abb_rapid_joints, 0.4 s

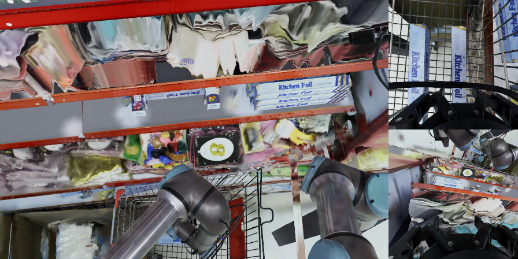R joints 42 -132 94 -76 -68 -34, 321 -391 543, 53 -2 -85, 14 99 7, 87. L joints 24 17 85 -193 -89 46, 295 54 -603, 1 -1 -100, 93 -37 1, 70. Camera 58 162 1226, 32 -16 -94, -45 -89 0
T_ROB_R: MoveAbsJ [42.1,-131.7,94.1,-76.1,-67.5,-34.1], vmax, fine, tool0;
T_ROB_R: g_MoveTo 87.3;
T_ROB_L: MoveAbsJ [24.3,17.3,84.9,-192.8,-89.5,46.4], vmax, fine, tool0;
T_ROB_L: g_MoveTo 70.0;

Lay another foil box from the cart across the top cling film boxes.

T_ROB_R: g_MoveTo 87.4;
T_ROB_L: MoveAbsJ [24.6,19.5,81.7,-191.8,-89.5,47.0], vmax, fine, tool0;
T_ROB_L: g_MoveTo 69.7;
